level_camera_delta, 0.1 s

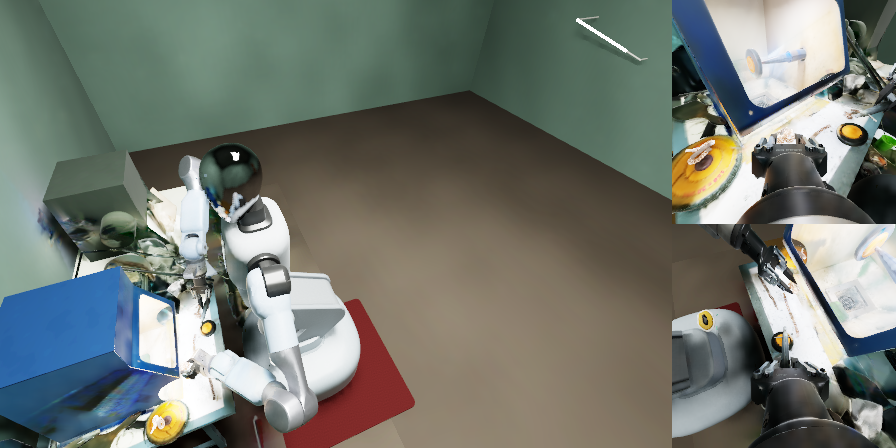R -580 1267 811, 0 95 -32, -100 0 -2, 22. L -606 1314 568, -75 61 25, 32 0 95, 42. Camera 1366, 0 68 73, 100 0 0

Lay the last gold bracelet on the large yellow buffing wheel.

R508501473501489500478 L513500466500500500458
